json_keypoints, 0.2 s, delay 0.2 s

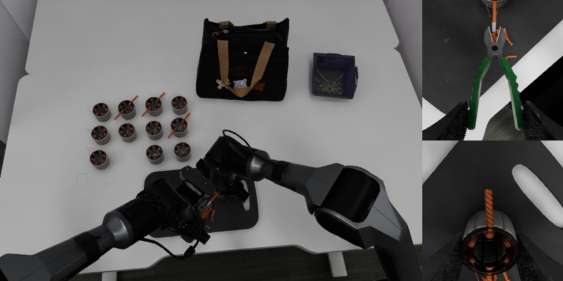R 280 20 34, 1 1 -100, -69 -72 -1, 46. L 184 110 125, 9 -8 -99, -69 -72 -1, 48. Camera -3 56 897, 44 -2 -90, -7 -100 -1
{"right": {"points": [279.5, 18.7, 154.1, 303.0, 43.4, 34.5, 257.6, -4.2, 33.8]}, "left": {"points": [173.1, 119.5, 243.6, 160.8, 85.0, 124.4, 207.8, 134.1, 124.8]}}

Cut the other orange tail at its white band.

{"right": {"points": [278.9, 18.5, 152.1, 286.4, 26.9, 32.2, 272.3, 12.3, 32.1]}, "left": {"points": [178.5, 114.9, 227.3, 166.7, 80.6, 108.2, 213.1, 128.6, 108.5]}}
